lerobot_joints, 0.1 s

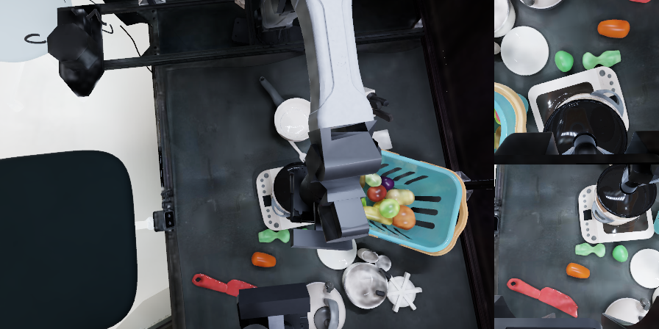R joints 13 83 77 -60 11 23, -104 -177 179, 2 44 -90, 100 -3 1, 56. L joints 18 117 109 -65 4 12, 2 37 130, -7 -28 -96, -98 20 1, 25. Camera -119 31 704, 1 11 -99, 99 -14 0
{"right_j1.pos": 13.1, "right_j2.pos": 83.1, "right_j3.pos": 77.4, "right_j4.pos": -60.4, "right_j5.pos": 11.3, "right_j6.pos": 22.8, "right_grip.pos": 76, "left_j1.pos": 17.6, "left_j2.pos": 117.5, "left_j3.pos": 108.6, "left_j4.pos": -64.6, "left_j5.pos": 4.2, "left_j6.pos": 11.5, "left_grip.pos": 34}

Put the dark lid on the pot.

{"right_j1.pos": 13.1, "right_j2.pos": 83.1, "right_j3.pos": 77.4, "right_j4.pos": -60.4, "right_j5.pos": 11.3, "right_j6.pos": 22.8, "right_grip.pos": 75, "left_j1.pos": 17.3, "left_j2.pos": 116.9, "left_j3.pos": 107.3, "left_j4.pos": -62.3, "left_j5.pos": 4.0, "left_j6.pos": 11.3, "left_grip.pos": 27}
